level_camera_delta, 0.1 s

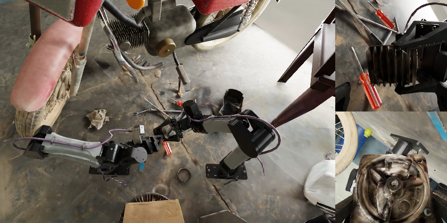R -20 756 334, -92 26 -30, 40 58 -71, 67. L -62 742 303, 56 43 70, 73 -66 -18, 89. Camera 908, 1 85 52, 100 -1 0

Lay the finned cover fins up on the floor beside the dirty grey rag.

R500500502501501501459 L500500500500500500501
